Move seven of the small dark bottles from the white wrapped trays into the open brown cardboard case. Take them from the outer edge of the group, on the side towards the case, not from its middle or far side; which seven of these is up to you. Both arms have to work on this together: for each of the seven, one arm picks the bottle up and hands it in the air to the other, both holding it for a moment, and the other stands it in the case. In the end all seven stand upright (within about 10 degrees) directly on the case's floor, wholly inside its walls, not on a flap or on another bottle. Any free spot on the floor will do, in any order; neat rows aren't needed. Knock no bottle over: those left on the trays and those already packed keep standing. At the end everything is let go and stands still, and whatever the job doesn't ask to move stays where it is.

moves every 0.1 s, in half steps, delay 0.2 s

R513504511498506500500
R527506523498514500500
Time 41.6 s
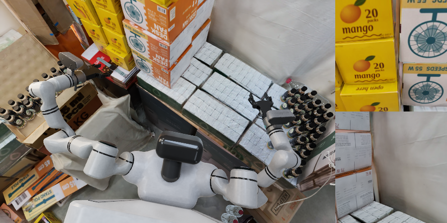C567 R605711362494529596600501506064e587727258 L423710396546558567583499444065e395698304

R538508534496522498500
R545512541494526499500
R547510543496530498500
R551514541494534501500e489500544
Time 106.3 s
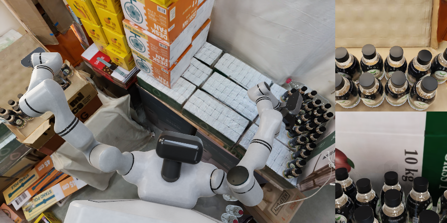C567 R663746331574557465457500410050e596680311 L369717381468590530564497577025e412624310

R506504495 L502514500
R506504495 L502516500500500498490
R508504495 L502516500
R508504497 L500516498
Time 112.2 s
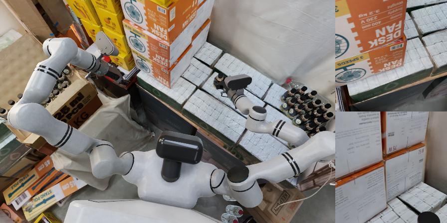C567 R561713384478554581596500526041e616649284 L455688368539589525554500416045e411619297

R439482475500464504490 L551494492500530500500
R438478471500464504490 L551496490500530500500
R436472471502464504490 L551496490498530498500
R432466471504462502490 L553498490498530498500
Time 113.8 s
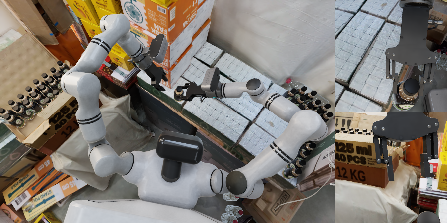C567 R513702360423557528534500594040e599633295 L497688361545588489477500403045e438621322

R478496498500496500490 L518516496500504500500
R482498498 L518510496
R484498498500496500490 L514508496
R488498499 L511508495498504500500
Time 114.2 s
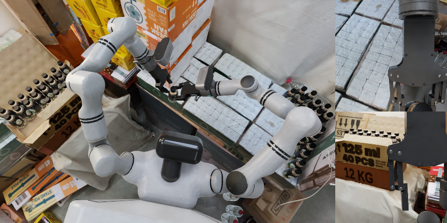C567 R506701359421557523528500596040e597634298 L501691360545588487472500404045e441622323

R492498501 L513510494
R492498501 L511512495
R492498501 L510510497
R496498500 L506506499
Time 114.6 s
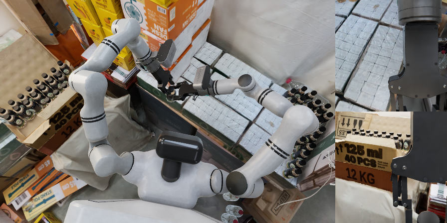C567 R504701359421557522526500596040e595634300 L503693359544589486470500404045e442622324

L504502500
hold
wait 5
L500500498500500498460
L500500498500500500460
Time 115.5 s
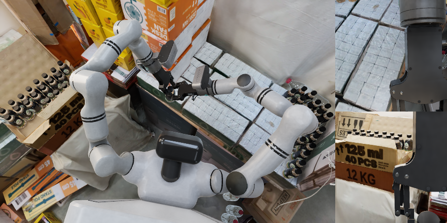C567 R503701359421557522526500596040e595633300 L504694359545588486470500405045e443623325

L500500502502500500469
L500500504502500500476
L500500504502500500476
L500498504502500500476
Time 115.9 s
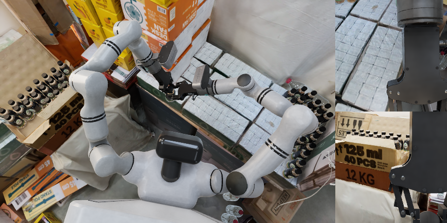C567 R503701359421557522527500596040e595633300 L505694358545588485470499405025e442623324

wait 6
R500500498500500500525
R502500498500500500525
R520502496500502500521 L487500506500498500490
R540504498500504500506 L474500501498496500490
R561506505500514502500 L458500505498490500490
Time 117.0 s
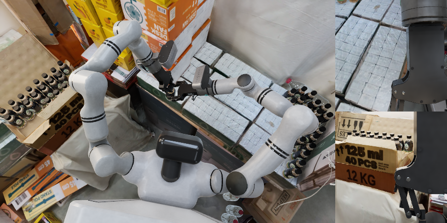C567 R503700359421557522526500596060e596633299 L504694360545588487470501405025e442622324

R570508510500520502500 L453498509498486500490
R575508522500528502500 L447496512498480500490
R574508530502532502500 L445496510498476500490
R572510536504536504500 L445494510500472500490
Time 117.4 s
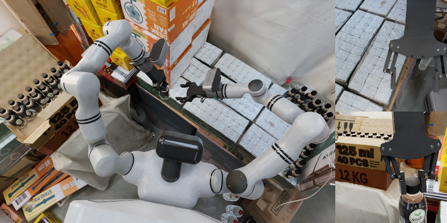C567 R514701359422556529536501593063e601633293 L496694361546588490478500403025e436621322

R569510539502540504500 L449492510500470500490
R569512539500542502500 L455490509500470498490
R565510539502540502500 L457492509500470498490
R561512541502540502500 L456492507500470500490
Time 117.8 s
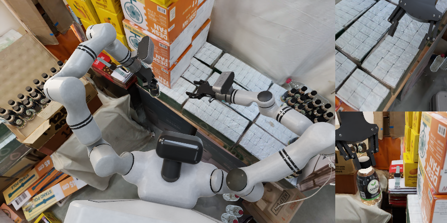C567 R526702365429553547555500583063e606633285 L486693364546589498496500400025e429619316

R561514539502540500500 L458492507500470500490
R559512538500540498500 L462492506500470498490
R557514538500540500500 L462494506500470498490
R553510538500540498500 L462494506500470500490
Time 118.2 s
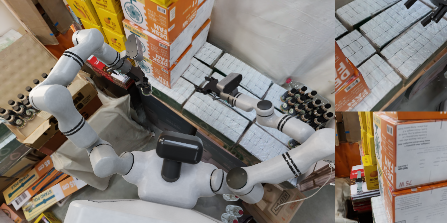C567 R539704374447551568579500562063e609635282 L476691366546588510521500402025e421617308

R554518534498540498500 L464494506500470500490
R550510533500538498500e499520528 L466492506502472500490
R549514527498538498500e500526532 L466492504502472500490
R555522522494540499500 L466494504500472500490
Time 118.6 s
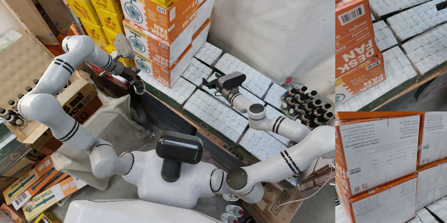C567 R550705382469551580593500536063e608636285 L468691368542588520543500410025e416617302

R553518520496538498500 L468494506500472500490
R548512519498536498500 L468494506500472500490
R552514516496538498500 L468494504500472500490
R554514512496538498500e483526542 L468496504500470500490
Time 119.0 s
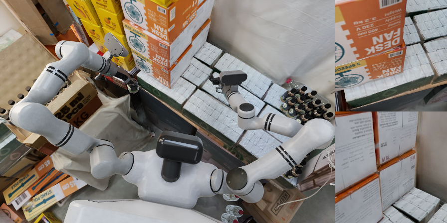C567 R561708387492553584600501509063e606639292 L461689369537588529562500422025e412618296

R553514508496538498500e483530542 L468496506500472500490
R558522500496538500500 L468494506502472500490
R556518496496538498500 L468496504500470500490
R557516492496538498500 L468496504500472500490
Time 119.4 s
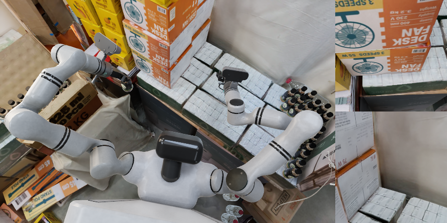C567 R572710389516555582598501480063e602643300 L454688371530588537579500438025e408620293

R557516486498538500500 L466498502500472502490
R560518477498538498500 L466498502498472502490
R561518471498538498500 L466496504498472500490
R560516465498538498500e488528521 L464496506500472500490
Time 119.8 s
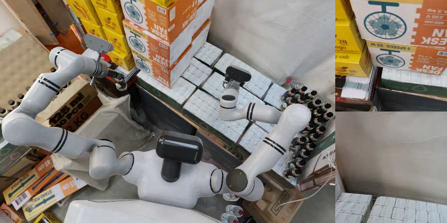C567 R584713387537557573589501454063e597646306 L447687372521588543591499457025e406621291

R560518461498538498500e490532521 L464496504500472502490
R558522457498540498500 L464498504498470502490
R557520455498540498500 L466498504500472502490
R553518454500538498500 L464496504500472502490
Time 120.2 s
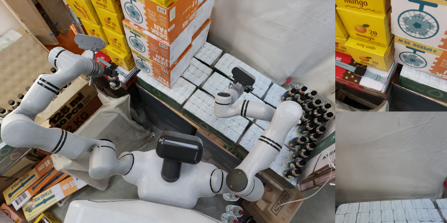C567 R596716380556558559572501431063e595650310 L439686374511588546598499479025e405622290

R553518454500538498500 L462498504498470500490
R553520450498538498500 L460498506498470502490
R553518450498538498500 L460498506498470502490
R551518448498540498500 L460500504498470502490
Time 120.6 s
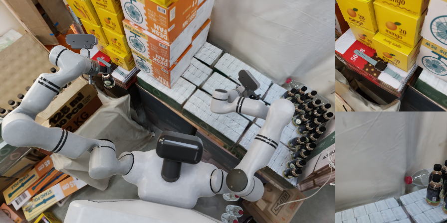C567 R607720370570558541550501413063e592654313 L432685375501588548600499501025e406621291

R550518446498540498500 L458500505498470502490
R548518446498538498500 L456500505498470502490
R550518446498538496500 L456500507498470502490
R548518444498540498500 L456500505498470502490
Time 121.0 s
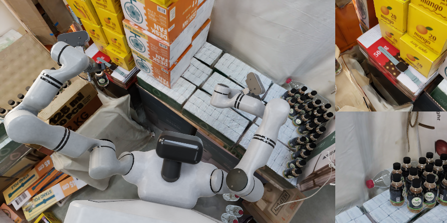C567 R617724360579558520523501403063e591658315 L424684377490588546597499523025e409619292

R548518442498540498500 L454500505498468502490
R548518442500540498500 L453500507498468502490
R546518443498538498500 L453502507496470500490
R544516443498538498500 L455502507496470500490
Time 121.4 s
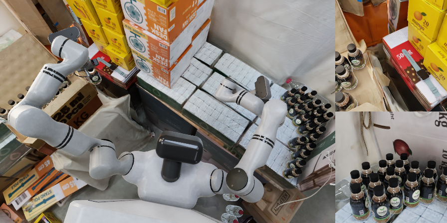C567 R625727351581558499499501400063e591662315 L416684379481588544591499542025e412617294

R540514447498536498500 L456504505498472502490
R528510463498524498500 L472504503498482502490
R521508470498518498500 L474504503498486500490
R521508471498518498500 L474504503498484500490
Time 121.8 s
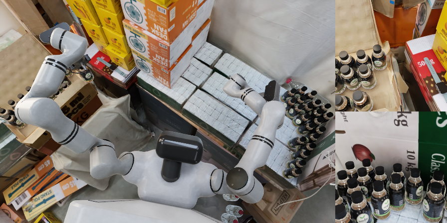C567 R635731339578558476470500405063e592666315 L406683381471588538579499561025e418615299

R521506471498518498500 L474504503498484500490
R514506480500512498500 L484504500498490500490
R512504485500508498500 L488504497496494500490
R512504485498508498500 L490504499498494500490
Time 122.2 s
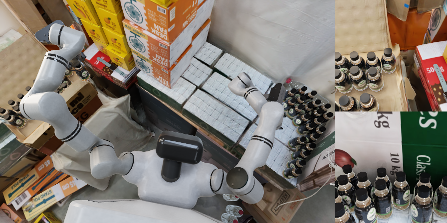C567 R638732334574558466459500409063e592668315 L401683383468588535573499569025e420615302

R512502485498510500500 L492504499498494500490
R510504485500508500500 L492504499
R510502485500508498500 L492504499498496500490
R510502485498508498500 L492504497498494500490
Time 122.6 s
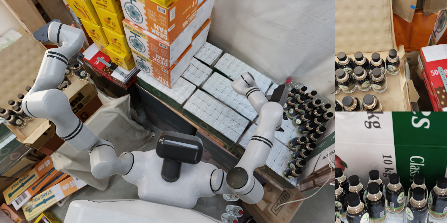C567 R640733332572558462454500411063e592669315 L399683383467588534570499571025e421615303

R507500491 L496504496
R506500495 L498504496
R504500498 L500504496
R504498498 L500504496
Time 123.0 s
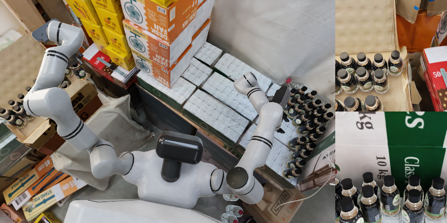C567 R641734330571558459450500414063e592670315 L398683384466588533569499573025e422615304

R504498498 L500504496
R504498498 L500504496
R504498498 L500504496
R504498498 L500502496
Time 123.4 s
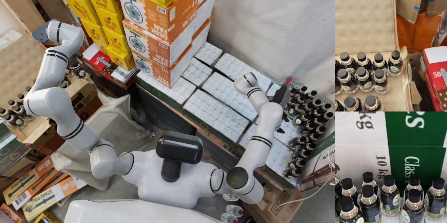C567 R641734330570558459450500414063e592670315 L398683384466588533569499573025e422615305

R504498498 L500502496
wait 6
R506504495500500500494 L485500506
R511510491500500500494 L469500513500498500490
R519514488500502500495 L452502519500494500490
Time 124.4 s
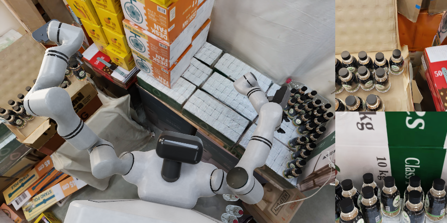C567 R642734329571557459450500414062e593670315 L397683383466588532569500573025e422615305

R525518487 L444504524
R528520485 L438516525500494500490
R530522483 L440524525500494500490
R530524483 L452542519498496498490
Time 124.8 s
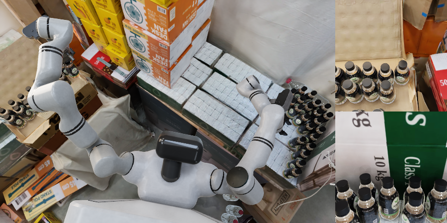C567 R646737327571557458449499414057e595672313 L387684388465588532567500574025e422618310

R530524483 L463556514
R530524483 L479566506500498496490
R532524482e524518479 L490568503
R530524483e524520477 L496568500
